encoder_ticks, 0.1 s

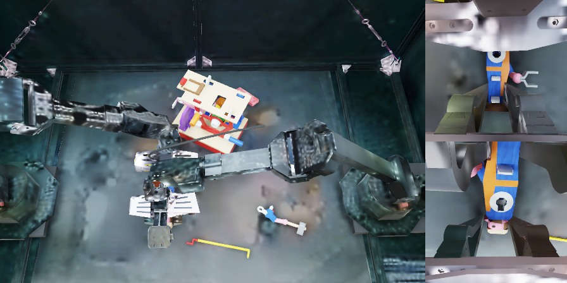R joints 0 49 -33 15 73 -93, -60 86 14, -25 1 -97, 1 -100 -1, 36. L joints 13 22 16 -17 57 -67, 37 79 29, -26 0 -97, 1 100 0, 22. Camera -313 -21 961, 45 -1 -89, -1 -100 1
2053,2600,1676,2221,2880,989,36,2199,2297,2225,1858,2699,1286,22

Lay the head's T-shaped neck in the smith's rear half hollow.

2053,2600,1676,2222,2881,989,35,2201,2295,2228,1860,2697,1287,0
